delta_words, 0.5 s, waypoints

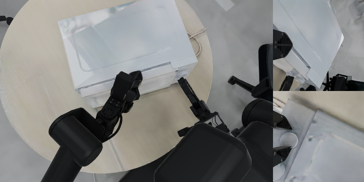R 187 989 278, -46 10 88, -40 -91 -11, 37. L 4 816 250, 37 57 73, 89 0 -46, 0. Camera 1097, 0 97 23, 100 0 0

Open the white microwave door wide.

R left 1 up 1 near 1 tipaway 5 tipright 16 close 37 L right 1 down 21 away 5 tipaway 0
